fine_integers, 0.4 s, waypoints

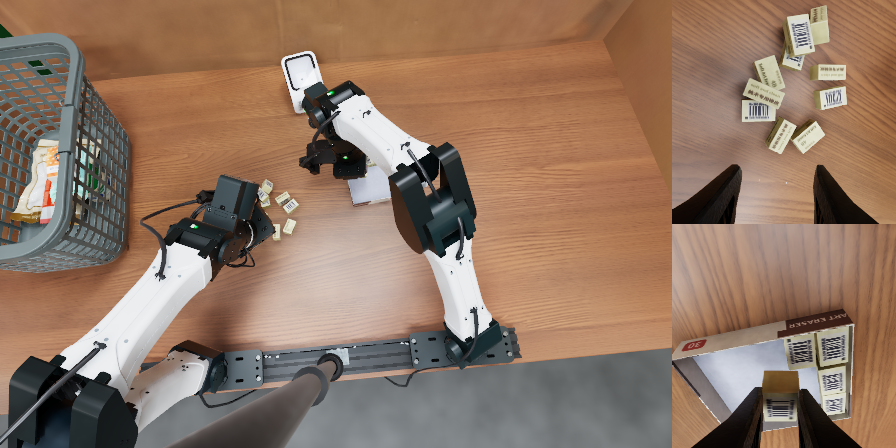R 400 -81 58, 3 -20 -98, 99 -12 6, 19. L 268 136 103, 38 -14 -91, 44 -85 31, 40. Camera 20 -10 824, 32 -2 -95, -9 -100 -1
40027,-8056,5770,22227,19616,-1594,1899,26760,13635,10329,27647,7370,5040,3968

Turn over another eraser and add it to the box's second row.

41400,-9653,5708,19644,21807,-2479,1268,28410,9968,7715,27902,11772,3880,4058
